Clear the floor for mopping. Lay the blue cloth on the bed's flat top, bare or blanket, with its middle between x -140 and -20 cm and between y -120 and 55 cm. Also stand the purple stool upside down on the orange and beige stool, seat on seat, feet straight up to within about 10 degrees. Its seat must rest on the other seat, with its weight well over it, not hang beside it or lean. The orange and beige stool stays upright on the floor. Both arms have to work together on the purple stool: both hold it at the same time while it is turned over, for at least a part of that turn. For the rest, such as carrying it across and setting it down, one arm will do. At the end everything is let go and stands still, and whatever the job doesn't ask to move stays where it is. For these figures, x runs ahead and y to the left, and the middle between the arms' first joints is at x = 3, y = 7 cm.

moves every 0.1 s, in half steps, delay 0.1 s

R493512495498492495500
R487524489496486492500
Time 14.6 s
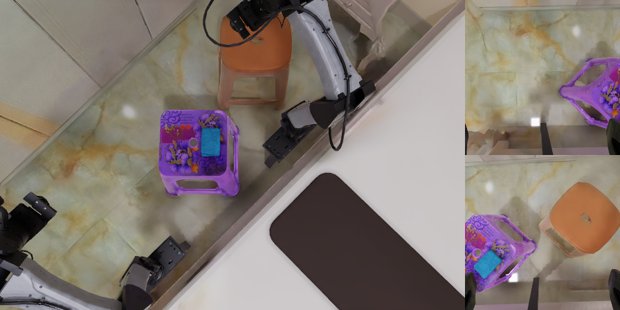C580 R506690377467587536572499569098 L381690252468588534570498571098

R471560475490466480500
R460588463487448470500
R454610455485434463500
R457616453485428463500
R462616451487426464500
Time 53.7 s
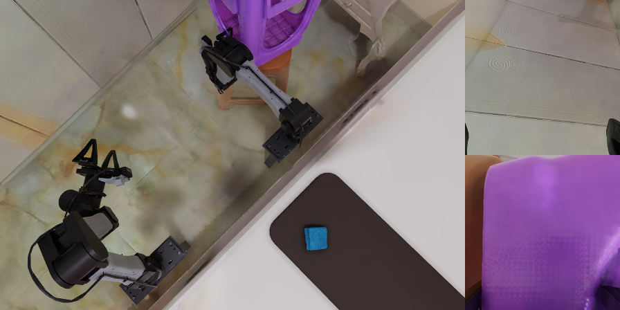C580 R497817436537512592495401515065 L402740303512511599522597487098

R501474509510506508490
R499474510510504508490
R496474511510502508490
R494474513509502510490
R494474513509502510490
R492482506502500511514
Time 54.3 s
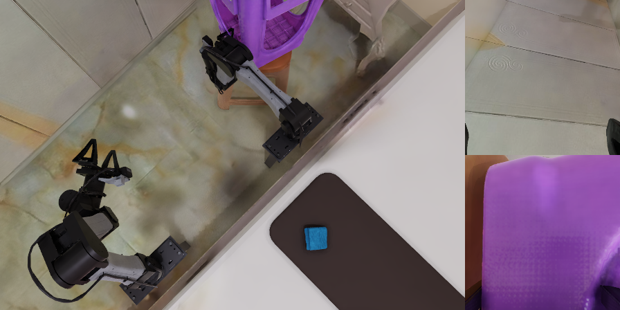C580 R498817436539512591494401515065 L402740303512511599522597487098

R489488501495498513500
R487498487481496519514
R479512480467492527500
R465508479460488535510
R453510482453484537508
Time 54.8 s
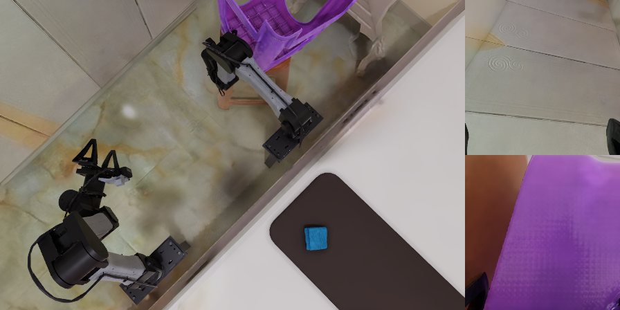C580 R501815431542523588496404526083 L402740303512511599522597487098

R438506458457478534510
R431500432464474532506
R425486411474470527507
R426472402481470523500
R444482417482474521500
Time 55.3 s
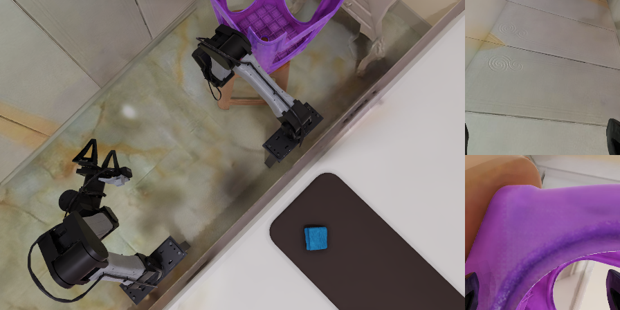C580 R491808419527538588496409541096 L402740303512511599522597487098

R458492437484480522500
R474508466486488521500
R483518481486494521500
R489524490487496519500
R491526490485498518500
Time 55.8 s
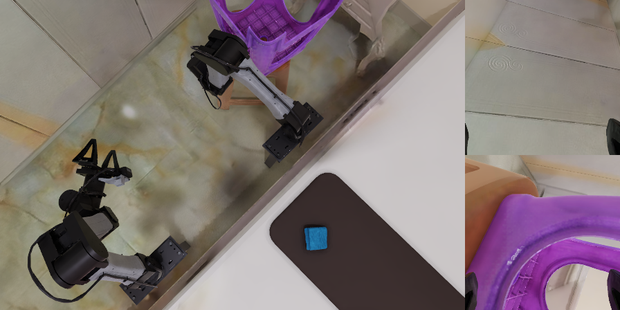C580 R487803412520539590494409541096 L402740303512511599522597487098

R491526490485496518500
R491526490485496518500
R491526490485496518500
R491526490485496518500
R491524490485496518500
R491524490485498518500
R488524492485496518500
R488524492487496519500
R490524492485496518500
R488524492485496518500
R490524492486496516500
R489524490486496516500
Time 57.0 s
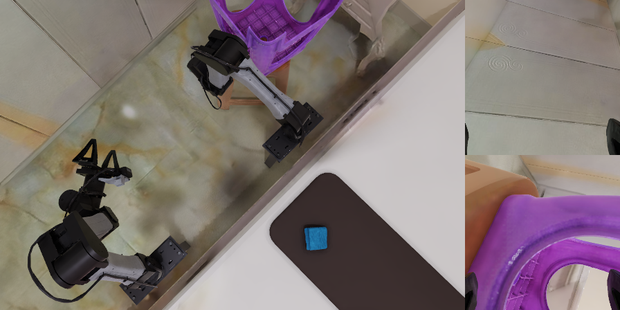C580 R487803412519540590495409541096 L402740303512511599522597487098

R491524490486498516500
R490524492486498516500
R492526493486498516500
R490524492486498516500
R490524492486498516500
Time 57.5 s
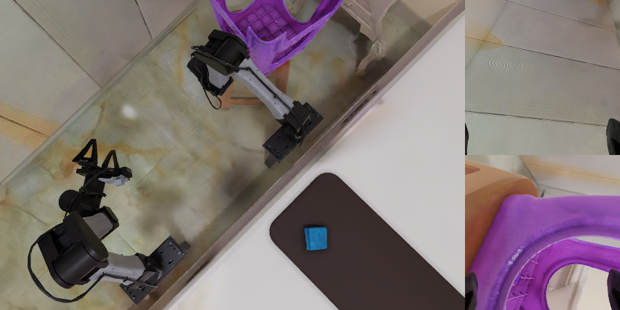C580 R487803412519540590495409541096 L402740303512511599522597487098

R490524492486498516500
R490524492486498516500
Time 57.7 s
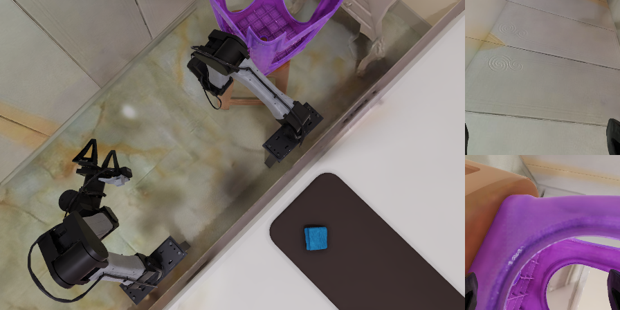C580 R487803412519540590495409541096 L402740303512511599522597487098

done
